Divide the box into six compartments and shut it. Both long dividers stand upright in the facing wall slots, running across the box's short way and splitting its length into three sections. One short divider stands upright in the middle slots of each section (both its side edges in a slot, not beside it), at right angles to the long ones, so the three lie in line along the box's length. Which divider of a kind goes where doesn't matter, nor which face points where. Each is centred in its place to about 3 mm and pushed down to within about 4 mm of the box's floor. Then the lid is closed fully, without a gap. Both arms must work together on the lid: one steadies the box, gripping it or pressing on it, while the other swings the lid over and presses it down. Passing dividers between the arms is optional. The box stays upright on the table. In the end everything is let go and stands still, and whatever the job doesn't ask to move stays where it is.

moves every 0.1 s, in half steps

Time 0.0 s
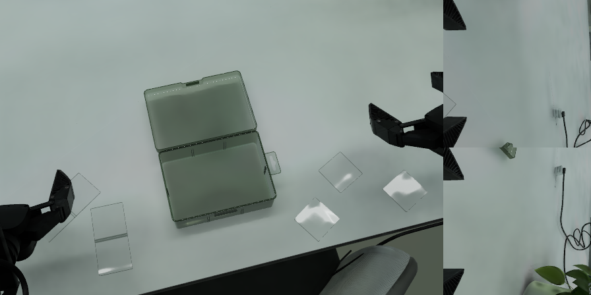C568 R565690350461558572588501547108e585651219 L429691318492558581600501508109e449652187

R484492480491498512500 L516506493484500499481
R469484463482496525500 L534510487468498495481
R464474458480496528500e522494505 L544498493466500495467
R466472460480496528500e527494508 L544496495468500495476e494502587
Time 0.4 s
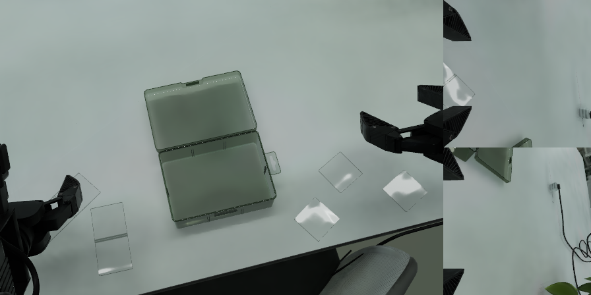C568 R559688344451559564586519548108e586651220 L434695314493573568600500509088e449653195

R468476456478494526500 L542498495468500497479e476494583
R463478455476496528500 L540500494466500497488
R453474459478498524500 L526504491465498499493
R447474462479498522500e494502519 L525508481458496497500e418462589
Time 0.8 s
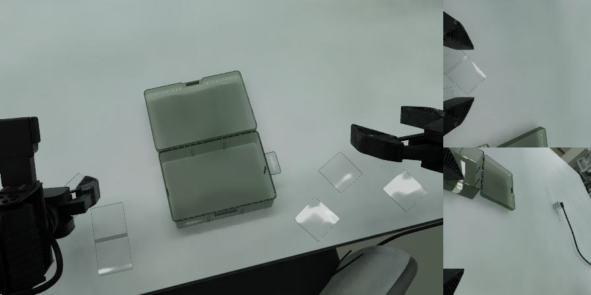C568 R549683333436558551577545545108e586651222 L443696313495585552600500509067e441651209

R459480473484498515500e501500516 L522502482462498496500e437466583
R464484476484498509500 L521500480460498496500e460468583
R447484470482498508500 L521500480460498497500e471468580
R437478470481498510500 L522504484464498498500e435452566
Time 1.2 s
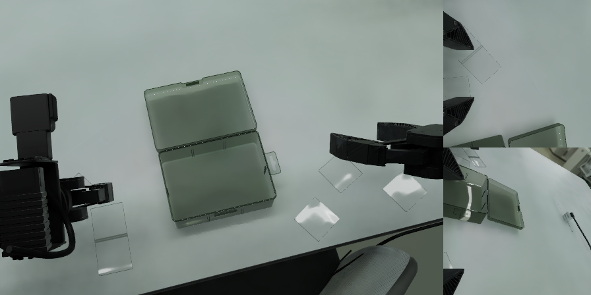C568 R539681326431559542573557539108e584651226 L449697310498594533599498511067e433646221

R434480472482498508500 L523508487468498497500e408438556
R442486465476500505500e554484532 L514512484471500502500
R433484461472500504500e535488536 L519510488473502502500
R425480457471498504460e508494541 L522508491475502501500e465442558
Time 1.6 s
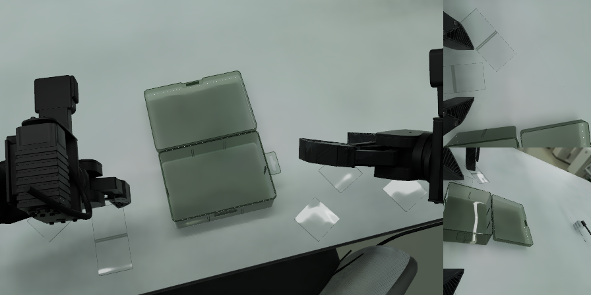C568 R529679322429561535571563533106e589650230 L454699307501599513599498512067e421635231

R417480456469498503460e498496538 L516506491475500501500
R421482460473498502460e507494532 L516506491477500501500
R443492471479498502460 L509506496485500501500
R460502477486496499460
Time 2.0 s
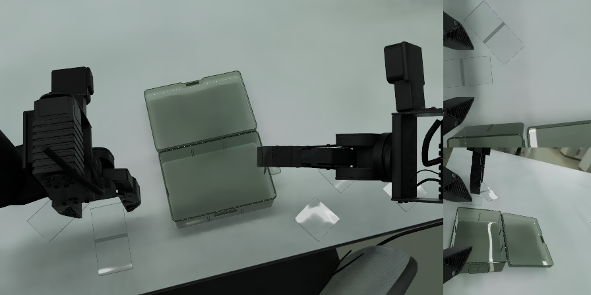C568 R516676315428565525569568523055e590649235 L457700305501600500599499513067e418628240

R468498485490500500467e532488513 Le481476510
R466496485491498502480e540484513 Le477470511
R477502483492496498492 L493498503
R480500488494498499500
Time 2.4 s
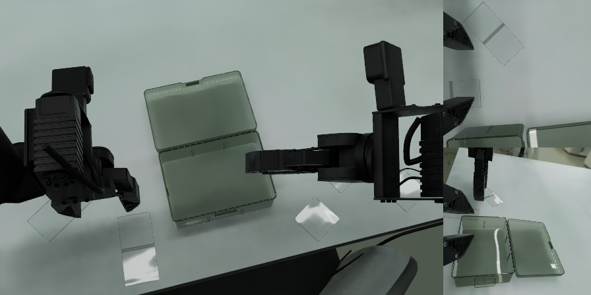C568 R511675313428566521569570520029e595647237 L457699305500600500599500512067e416624241

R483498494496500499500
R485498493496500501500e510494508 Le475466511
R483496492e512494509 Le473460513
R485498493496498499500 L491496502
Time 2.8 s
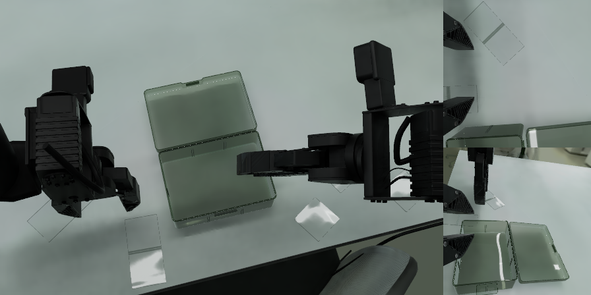C568 R508675312428566519569570518029e596647239 L457699305500600500599500512067e414621242

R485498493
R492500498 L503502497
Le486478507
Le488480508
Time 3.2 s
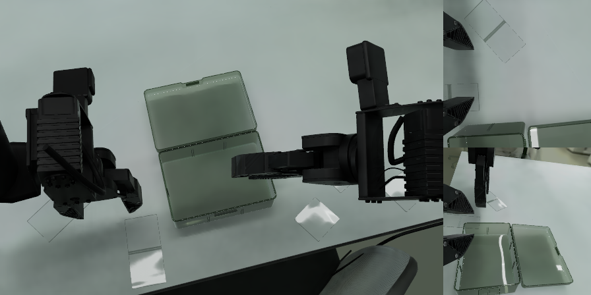C568 R507675311428567518569570518029e596647239 L457700305501600500599499512067e413619243

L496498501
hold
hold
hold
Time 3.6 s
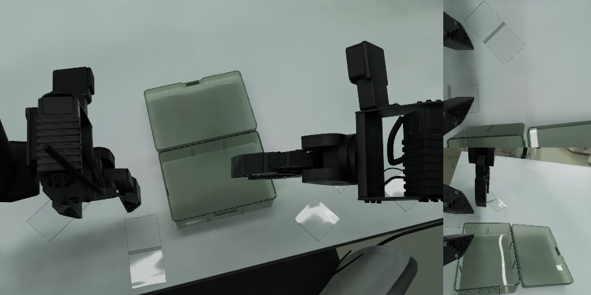C568 R506675311428567518569570518029e596647239 L457700305501600500599499512067e413619243

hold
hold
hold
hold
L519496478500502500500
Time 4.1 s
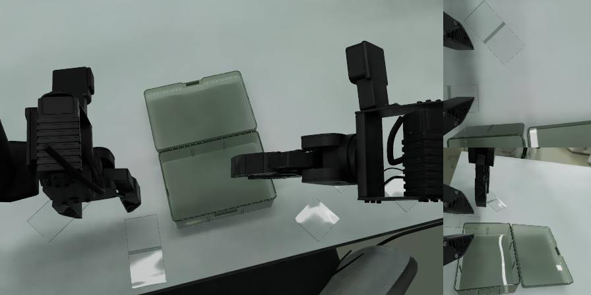C568 R506675311428567518569570518029e595647239 L457700305501600500599499512067e412618243

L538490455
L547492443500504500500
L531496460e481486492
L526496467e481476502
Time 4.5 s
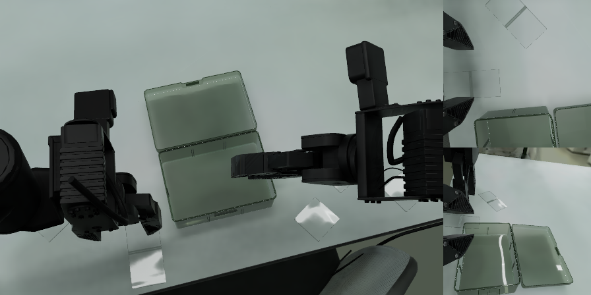C568 R506675311428567518569570518029e595647239 L465698296501600500599499512067e410619239

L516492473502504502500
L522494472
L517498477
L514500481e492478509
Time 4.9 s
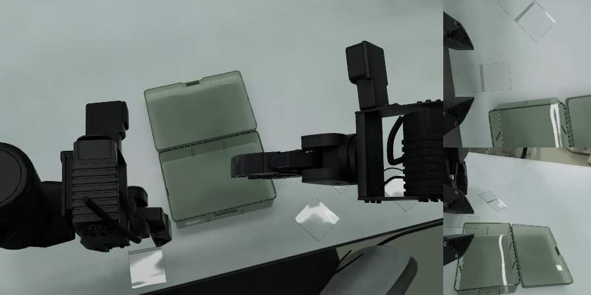C568 R506675311428567518569570518029e595647239 L469697291501600500599499510067e408617239

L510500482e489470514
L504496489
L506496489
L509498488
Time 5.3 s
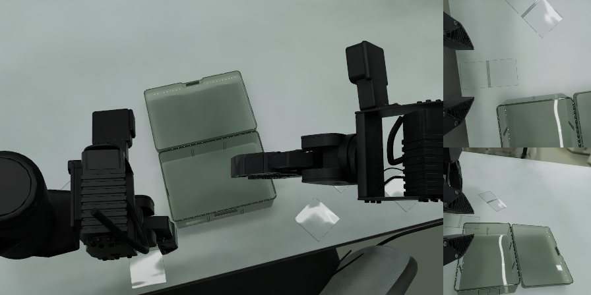C568 R506675311428567518569570518029e595647239 L471696289501600501600499510067e406614240

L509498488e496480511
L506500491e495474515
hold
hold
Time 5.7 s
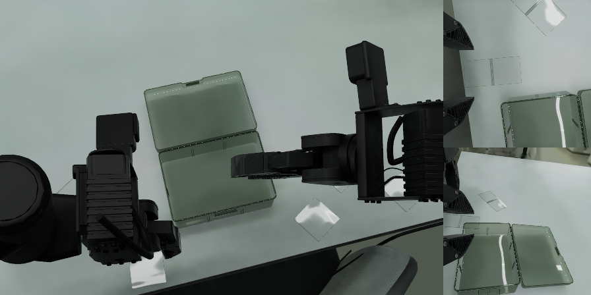C568 R506675311428567518569570518029e595647239 L472696288500600500600500510067e406611241

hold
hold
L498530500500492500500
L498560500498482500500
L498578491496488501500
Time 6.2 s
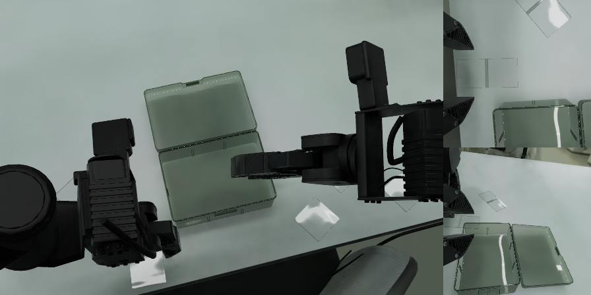C568 R506675311428567518569570518029e595647239 L471703288501600500599499516067e407613241

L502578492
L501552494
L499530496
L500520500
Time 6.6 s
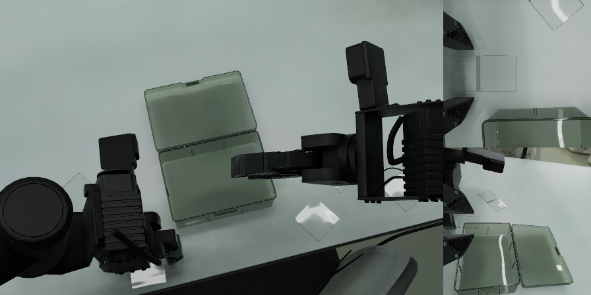C568 R506675311428567518569570518029e595647239 L472712288500600500599500517067e409617241

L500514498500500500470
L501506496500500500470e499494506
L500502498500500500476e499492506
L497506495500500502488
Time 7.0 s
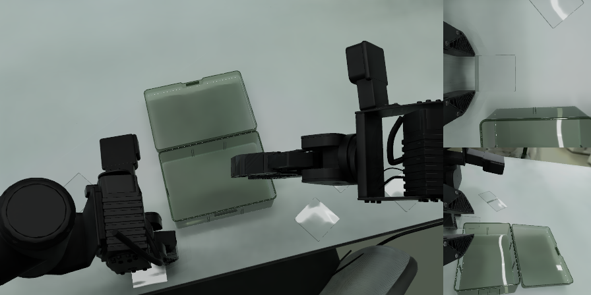C568 R506675311428567518569570518029e595647239 L472712288501600500598499517049e409616242

L497506495500500502488
L497506495498500500488
L497476497
L496446499501500496490
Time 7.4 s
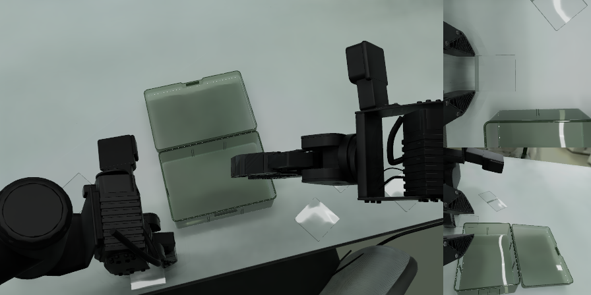C568 R506675311428567518569570518029e595647239 L472710287501600499598499518049e408615241

L497438526506500483490
L493446543508498471490
L485456552509496467490
L483460550509496467490
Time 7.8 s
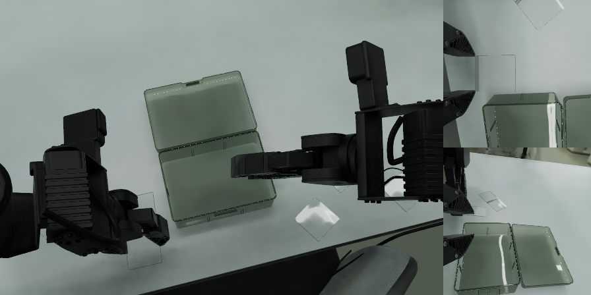C568 R506675311428567518569570518029e595647240 L471700294522597504596477517049e402609238

R473498511498502500500 L484466546506496471490
R446496523 L485468542505496475490
R440494522498500502500 L489474532504496480490
R442494524 L489474532505496478490
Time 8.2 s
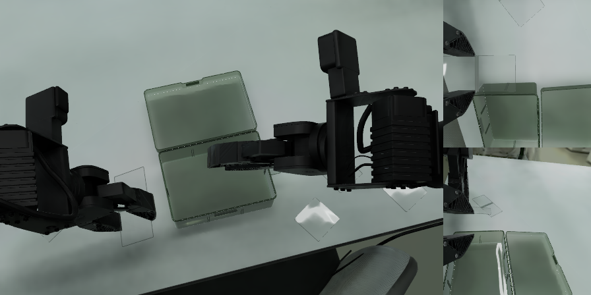C568 R498675315428567518569570515029e589647245 L470694301540591508590459518049e399607236

R437496527498502500500 L490472535505498475490
R442492522e477494540 L485476534506496481490
R440492522498500500500e481490543 L487476534506496481490
R446498525 L491476531505498478490
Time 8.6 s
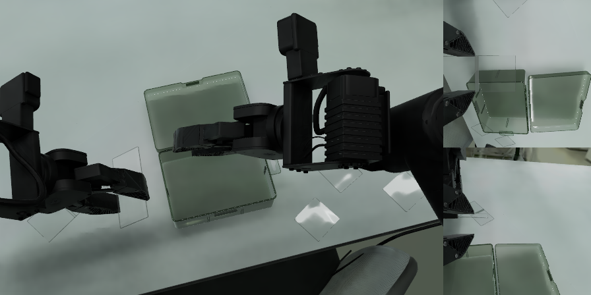C568 R488674319428568518570570513029e584647251 L469689306553584511582446518050e399606235

R444496523498500500500 L489478530504498480490
R466496513 L495486522504498489490
R473496511e503490523 L494488517502498490490
R475498511e507488526 L497486516503498488490
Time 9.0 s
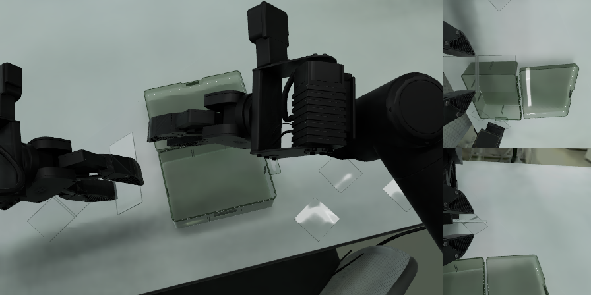C568 R479674323428568517570571512029e579646257 L468686310562577514575436517049e399605236

R476498509500500498500 L494490517502498492490
R478498508 L497490512502500492490
R482498508 L498492510502500492490
R486500507e508490518 L496492511
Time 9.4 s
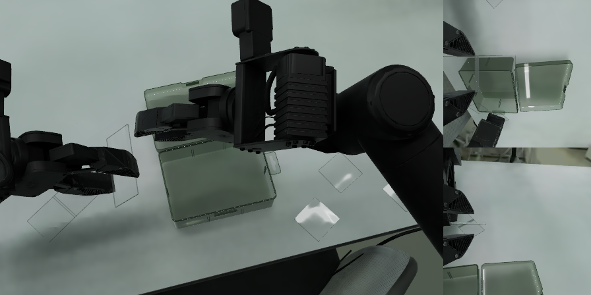C568 R474673325429568517570570512029e577644260 L467684312566573515571432517050e400606237

R487498505e512488519 L498492510503500497490
R489500506 L500490510503500495490e504508501
R487500505500500500500 L498492510501498494490
R491500504 L501498506
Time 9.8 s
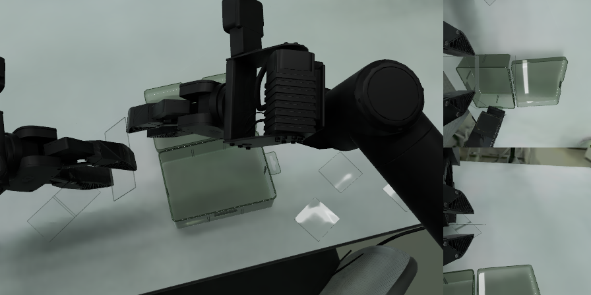C568 R472673326429568518570570512029e577643263 L466682314568571516569430517050e400606237

R496500501
Re511494506
Re511494506
hold
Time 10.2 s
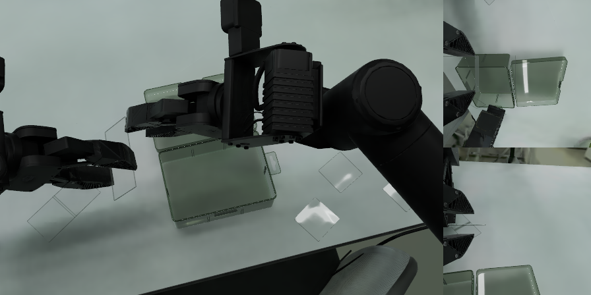C568 R472673326429568518570570512029e578642264 L466683314569571516569429517050e400607237

hold
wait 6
R477518503498502500500
R456538507
R463532500
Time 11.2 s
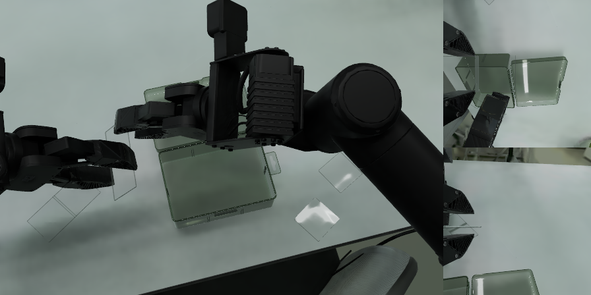C568 R467677327429568518570570511029e575642265 L466683314569571516569429517050e400607237

R480518500
R485514505e505490515
R489510502498502502472e507490514
R502508502500500498472
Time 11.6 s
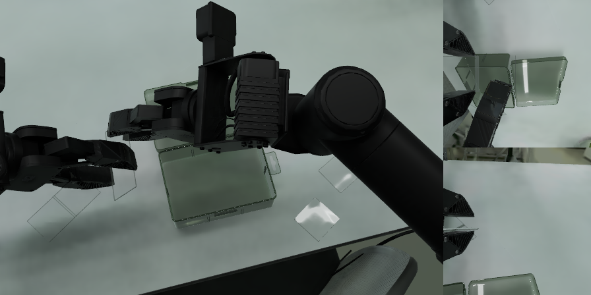C568 R464679327429568518570571510021e574641266 L466683314569571516569429517050e400607237

R502504500500500500480
hold
hold
hold
hold
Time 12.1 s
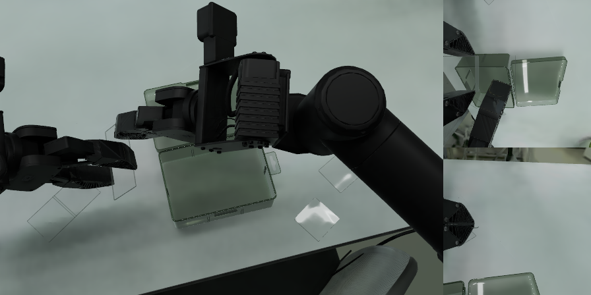C568 R464680328429568518570571510001e575641266 L466683314569571517569429517049e400607237

L500498500500500500514
L498498500500500500514
L488488497500500500515
L478478495500500500509
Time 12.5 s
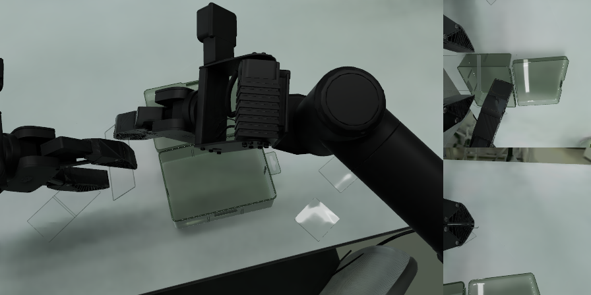C568 R464680327429568518570571510001e575641267 L466681313569571516568429517062e400606237

R526504502503498484500e517488516 L460472496503506507505
R551506501509498469500e524482522 L448474495503514513500
R560502507511498466500 L454494503506520520500
R557500502511496468500 L470516508507524524500
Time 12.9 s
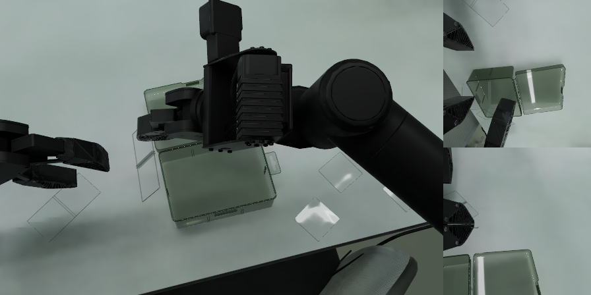C568 R474682328443580520582555513001e578638269 L457680312562577510577437507065e400602240

R559502502511496466500 L485526503505526526500
R557502502511496466500 L481528504505526526500
R557502500511496466500 L479528504507526524500
R559502502510496465500 L481526502507526524500
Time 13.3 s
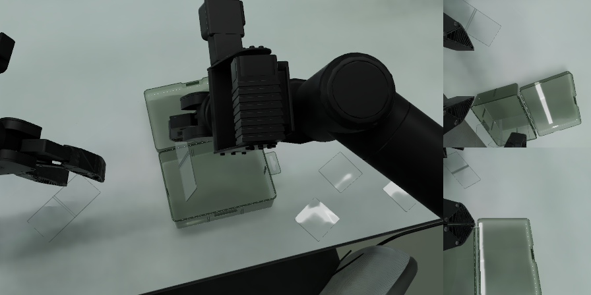C568 R485683328462589525592534518001e579636272 L453685313550586504586450491065e404600246

R557502502510496465500 L482526500505526526500
R557502502511496466500 L484528501505526526500
R557502500511494466500e516472528 L481528502505526526500
R557504502509496467500e518466532 L482528500505526524500e517478524
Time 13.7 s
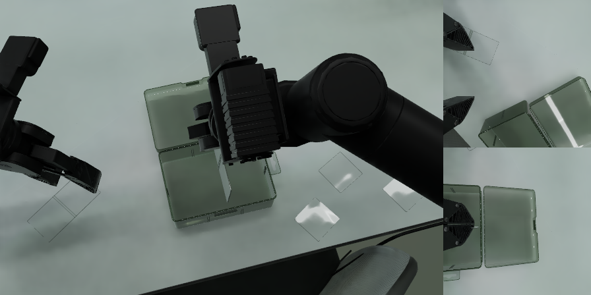C568 R499684328487594531597506522001e581633275 L449692312532595499591469471065e408598251

R538500506507498479500 L490516500503516515500e509478516
R510510502504498493500 L484518501503518517500
R502522500 L477524503505524524500
R502518500e513480515 L491516502503516515500
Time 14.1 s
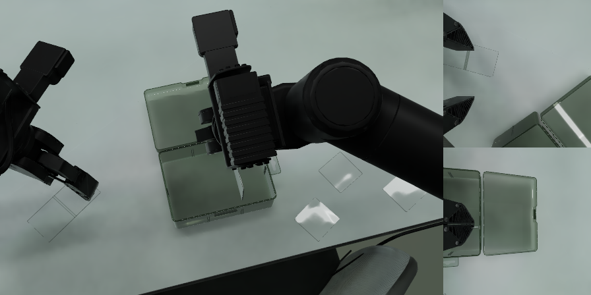C568 R501687328492594533597500523001e582630278 L446697312520598497589481458065e411596254

R502510498e516474520 L494514501503514513500
R505498505 L483518503505516515500
L490518500503516515500
L494510501502508509500e508486510
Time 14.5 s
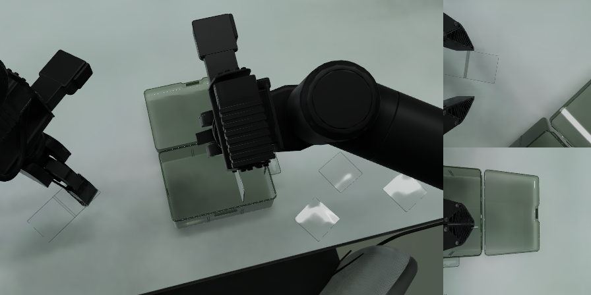C568 R501687328492594533597500523001e583628280 L444700312511599498586489450065e412596256

Re511478517 L493506503503508507500e506484509
Re512472521 L485508505504510511500
R503496505 L489510502502512511500
L492512500502512511500
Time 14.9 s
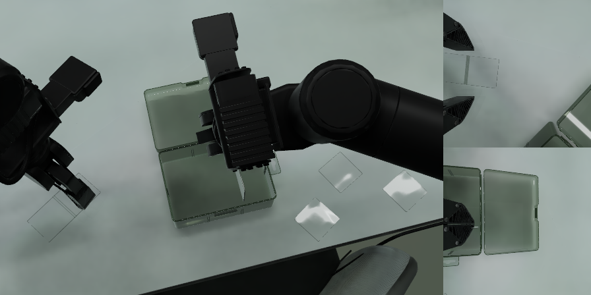C568 R502687328493594533597499523001e585625282 L442702312504600499583496444065e414594257

L491512502502510511500
Re507480514 L495506503503506507500
Re508480512
R503498503
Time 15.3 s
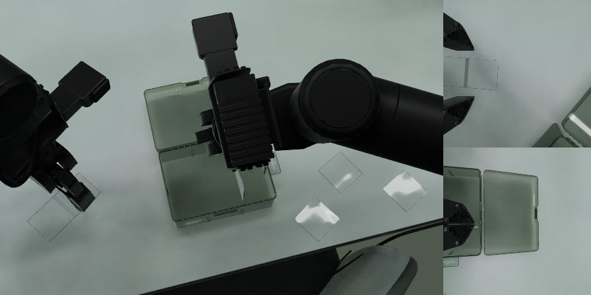C568 R501687328493594533597500523001e585623283 L442703313500600500581499441065e415594258

hold
hold
hold
hold
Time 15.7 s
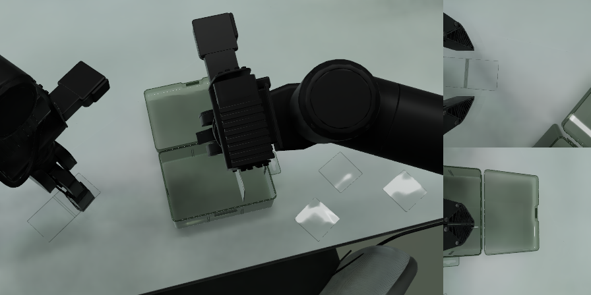C568 R502687328493594533597499523001e585623283 L441703313500600500581500441065e415594258

hold
hold
hold
R500504500 L502518500500506500500
R500506500 L505534503500510500500
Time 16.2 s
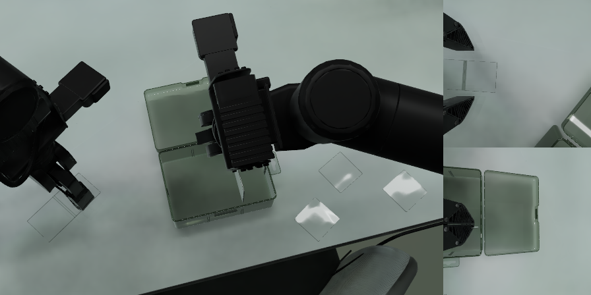C568 R501687328492594533597500523001e586622284 L441705314500600501579500439065e415595258

R500508500 L509538498498510500500
R500508500e504484511 L505532497498508500500
R500508500e505480513 L502526498498508502500
R503502503 L502518498
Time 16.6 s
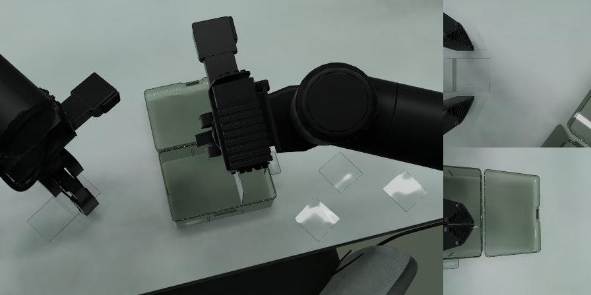C568 R501688328492594533597500523001e586620285 L442710314500600500575500434065e418597259

R502504502 L505514497
R500510500 L500516498
R502510500 L500516498
R500514498e502488509 L501510496500500500471
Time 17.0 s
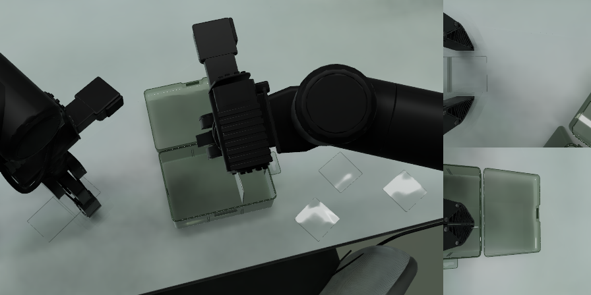C568 R501690328492594533597500523001e586620285 L442713314500600500575500434063e419598260

R500516498e502486509 L500504498500500500471
R503510503 L502502498500500498477
R503504503 L498502498500500500488
L498502498500500500488
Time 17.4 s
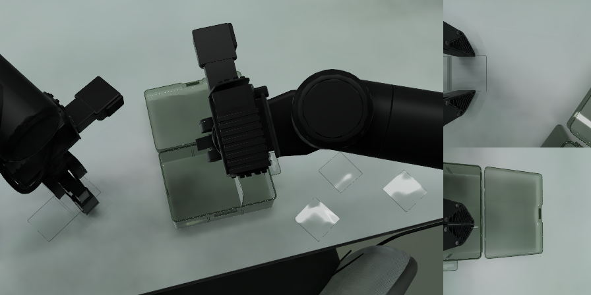C568 R501691328492594533597500523001e586619286 L443712314500600500575500434049e419598260

L499502496498500500488
L499502496
L498502498
hold
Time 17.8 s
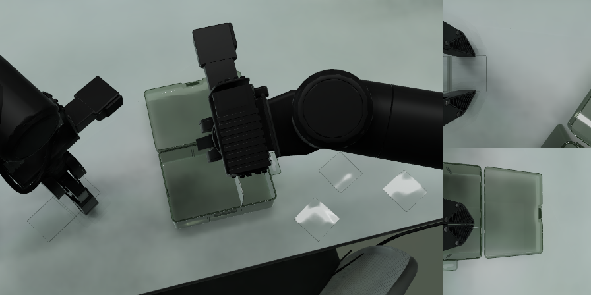C568 R501691328492594533597500523001e586619286 L443712314501600500575499434049e419598260

L498502498
L498502498
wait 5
R500508500500500500504 L498502498500500502504
R500516500
R500520498
R499522494
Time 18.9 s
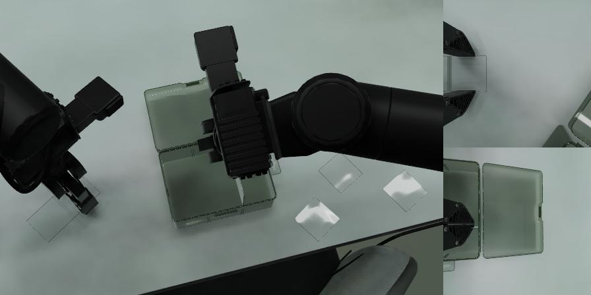C568 R502694329492594534597500523001e586619286 L443712314500600500575500434049e419598260

R499524494
R499530494e496500501
R499534496e496500501
R500532498
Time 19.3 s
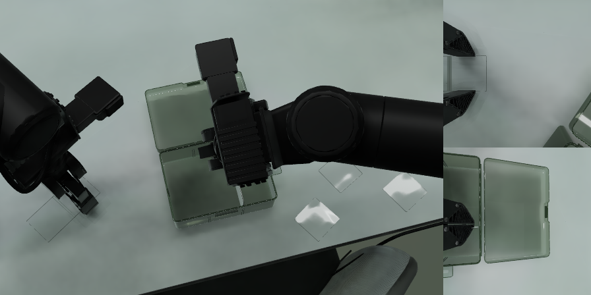C568 R502700328492594533597500523001e585620286 L443712314500600500575500434049e418598260

R498520498 L502472498498496498500
R499514496 L507442497499494494500
R498508498 L506444511503496495500
R498502498498500500514 L517458516501486486500
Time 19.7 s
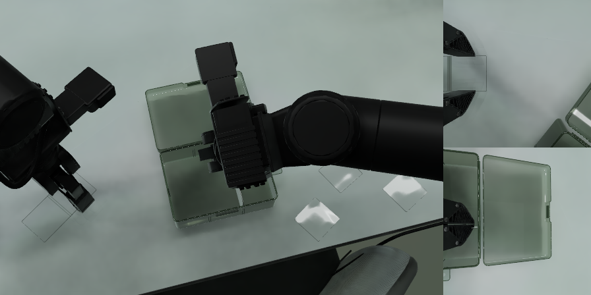C568 R502702328493594533597500523002e585620286 L444705312504600498578495437049e415595258

R499500496498500500511 L529468508497474477500
R499476496500500500511 L526466512495468474500
R498450498500498500505 L527466510495468474500
R485432493498500510505 L527468510497472475500
